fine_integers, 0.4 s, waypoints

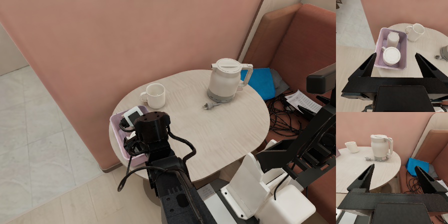R 125 -318 180, 100 2 -7, 2 -100 1, 101. L 292 300 208, 86 -1 -52, 10 -98 18, 101. Camera -39 373 682, 58 -29 -76, -46 -89 -1
12470,-31847,18019,-22934,-337,-21353,10100,29225,29975,20841,26310,2742,14819,10100

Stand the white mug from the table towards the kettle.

12470,-31847,18019,-22934,-338,-21353,10100,39950,19638,18259,27965,1273,13232,10100
